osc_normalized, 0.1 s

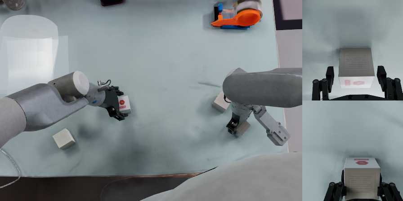R 269 -251 31, -21 -14 -97, -56 83 0, 38. L 405 86 38, 0 -41 -91, 100 0 0, 63. Camera 137 48 985, 27 -6 -96, -21 -98 0

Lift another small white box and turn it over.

[-0.001, 0.001, 0.073, 0.000, 0.000, 0.000, 1.00, 0.000, 0.000, 0.000, 0.000, 0.000, 0.000, -0.80]
